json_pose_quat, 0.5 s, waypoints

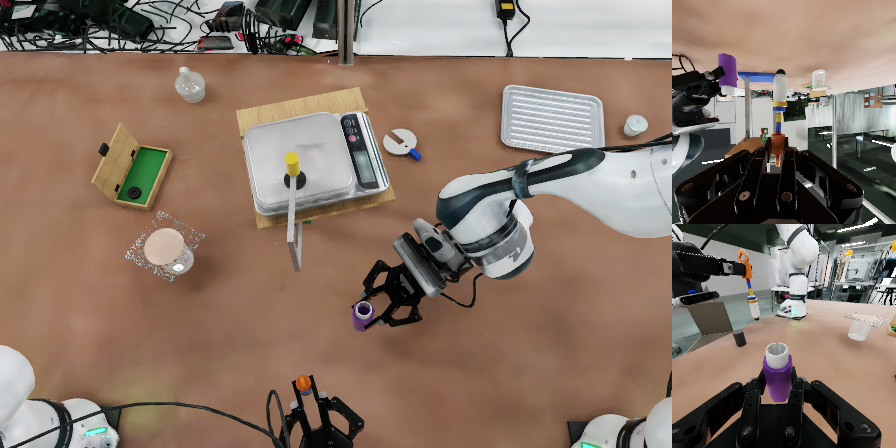R 229 -40 115, -49 77 -40, 85 53 -1, 40. L 78 56 262, 93 35 -13, -36 93 0, 22. Camera 3 0 1023, 42 2 -91, 3 -100 -1
{"right": {"position": [0.229, -0.040, 0.115], "rotation": [0.481, -0.406, -0.732, -0.260], "gripper": 0.040}, "left": {"position": [0.078, 0.056, 0.262], "rotation": [0.649, -0.136, 0.739, 0.121], "gripper": 0.022}}

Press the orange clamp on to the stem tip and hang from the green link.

{"right": {"position": [0.278, -0.075, 0.155], "rotation": [0.464, -0.455, -0.700, -0.295], "gripper": 0.000}, "left": {"position": [0.157, 0.049, 0.258], "rotation": [0.646, -0.087, 0.755, 0.071], "gripper": 0.000}}
